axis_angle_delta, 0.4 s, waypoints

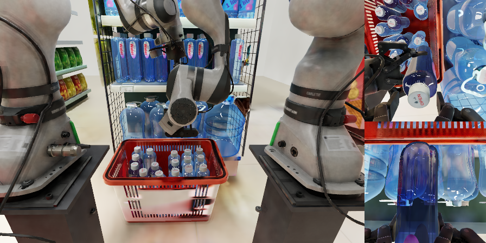R 364 -17 447, 94 0 -35, -1 100 -1, 58. L 357 -24 564, -3 -21 -98, 100 -8 -1, 60. Camera -424 -3 735, 92 -2 -39, -2 -100 1

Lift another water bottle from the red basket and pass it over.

right position: 1.8 -2.4 5.1; rotation: 0.47 0.04 -0.88 0.2; gripper: 1.7
left position: -0.2 11.9 -0.7; rotation: 0.00 -0.03 -1.00 13.2; gripper: 6.0
